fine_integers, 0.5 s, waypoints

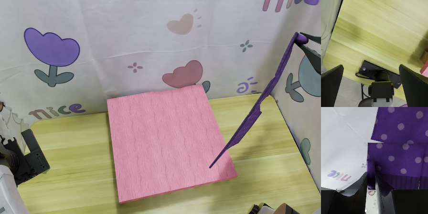R 231 -243 542, 94 22 -24, -32 47 -82, 12. L 175 342 256, 34 21 -92, 43 -90 -5, 87. Camera -50 53 834, 54 -9 -84, -16 -99 0
23144,-24325,54244,-10789,15020,-5483,1154,17526,34234,25598,-28812,-6357,-5763,8700

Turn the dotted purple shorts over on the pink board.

23024,-24306,54333,-10756,15001,-5554,0,17567,34159,25574,-28811,-6322,-5773,8700
